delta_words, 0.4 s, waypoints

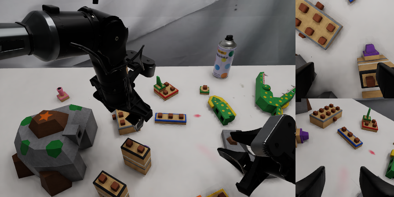R 161 367 241, -57 48 67, 70 -13 70, 44. L -70 342 315, 3 99 15, 76 7 -64, 79. Camera 471, -3 68 73, 100 5 0

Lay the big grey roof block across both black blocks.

R right 0 tipaway 0 open 1 L left 7 down 10 away 51 tipaway 2 ccw 28 tipright 3 open 1
